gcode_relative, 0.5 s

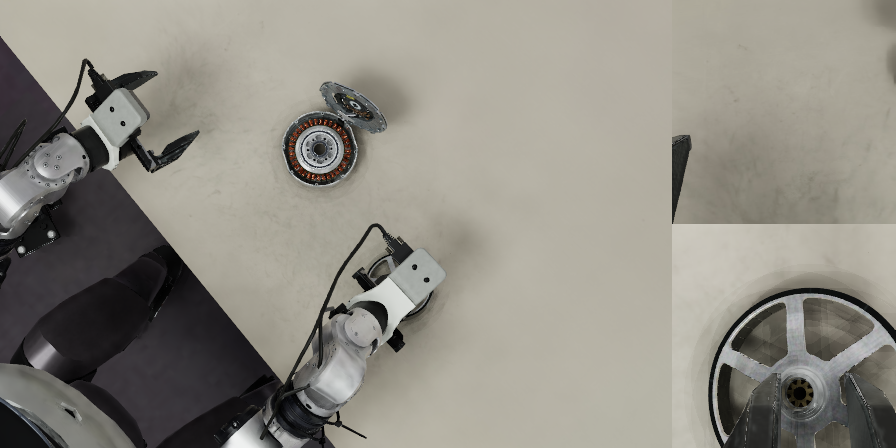R 390 -178 43, 58 -6 -82, -12 -99 -1, 24. L 371 168 119, 85 -22 -48, -25 -97 0, 82. Camera 305 -145 1454, 7 6 -100, 65 -76 0

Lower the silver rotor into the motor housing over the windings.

T1 G91 G1 X-2.1 Y3.6 Z-0.8 A0.0 B0.0 C0.0 S24.5
